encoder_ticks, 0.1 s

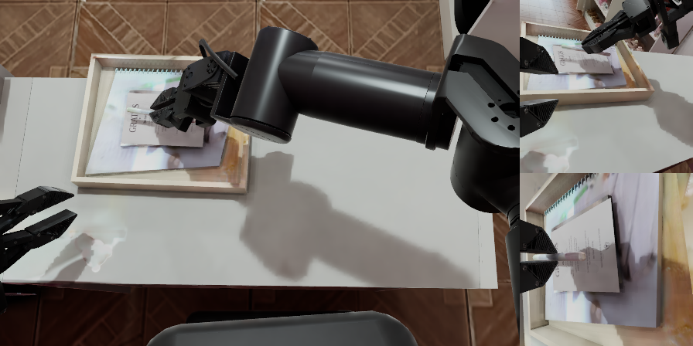R joints -80 -6 99 -73 112 -34 -12, 468 202 67, 12 64 -76, -99 17 -1, 8. L joints 41 30 41 -119 -14 -36 -62, 289 325 128, 54 -54 -65, -75 4 -66, 30. Camera 148 -2 860, 26 3 -97, 2 -100 -3
1135,1985,3174,1223,3325,1658,1917,8,2513,2385,2514,695,1890,1635,1338,30

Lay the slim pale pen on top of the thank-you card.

1145,1991,3180,1239,3333,1671,1911,0,2515,2385,2515,695,1890,1634,1337,31
